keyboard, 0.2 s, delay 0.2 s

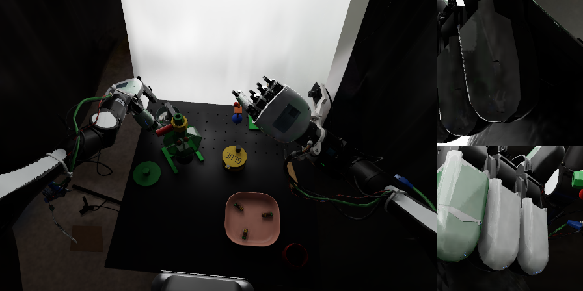R 65 503 405, -75 53 40, 56 83 -5, 30, tips 38 100 70, 40 45 75, 24 75 5, 40 72 -8, 55 71 -20. L -177 691 509, 69 70 17, -24 0 97, 86, tips 13 -128 82, 14 -17 86, 14 -73 18, 31 -74 7, 48 -74 -3. Camera 740, 1 86 51, 100 -1 0

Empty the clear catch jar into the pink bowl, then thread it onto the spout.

R> z6 L> d4 f5 w1 z8
